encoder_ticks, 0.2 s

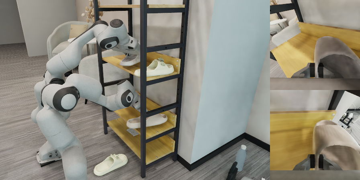R joints -10 -18 22 -140 -25 147 89, 514 -164 379, 48 -24 -84, -26 -96 12, 7. L joints 73 -24 -84 -63 11 87 -1, 496 14 756, 52 44 -73, 57 -82 -9, 6. Camera -172 -1080 1048, 51 77 -39, 83 -55 0
1937,1845,2299,459,1766,3716,3058,7,2881,1774,1090,1327,2168,3033,2033,6

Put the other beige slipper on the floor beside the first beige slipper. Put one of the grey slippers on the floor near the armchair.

1943,1834,2299,456,1776,3706,3054,0,2876,1776,1095,1333,2168,3024,2037,0
